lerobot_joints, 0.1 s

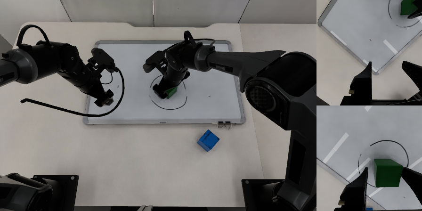R joints 34 125 -84 -2 46 -8, 350 -27 32, 7 9 -99, 72 -69 -1, 85. L joints -17 93 -50 -7 42 33, 287 191 111, 12 -12 -98, -70 -72 0, 80. Camera 16 7 645, 40 1 -92, 1 -100 0
{"right_j1.pos": 34.3, "right_j2.pos": 124.9, "right_j3.pos": -83.9, "right_j4.pos": -2.2, "right_j5.pos": 45.7, "right_j6.pos": -7.8, "right_grip.pos": 85, "left_j1.pos": -17.3, "left_j2.pos": 92.7, "left_j3.pos": -50.5, "left_j4.pos": -7.4, "left_j5.pos": 41.5, "left_j6.pos": 32.8, "left_grip.pos": 80}

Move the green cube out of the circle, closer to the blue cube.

{"right_j1.pos": 34.4, "right_j2.pos": 126.4, "right_j3.pos": -83.3, "right_j4.pos": -2.9, "right_j5.pos": 43.2, "right_j6.pos": -6.7, "right_grip.pos": 45, "left_j1.pos": -17.3, "left_j2.pos": 92.7, "left_j3.pos": -50.5, "left_j4.pos": -7.4, "left_j5.pos": 41.5, "left_j6.pos": 32.8, "left_grip.pos": 80}
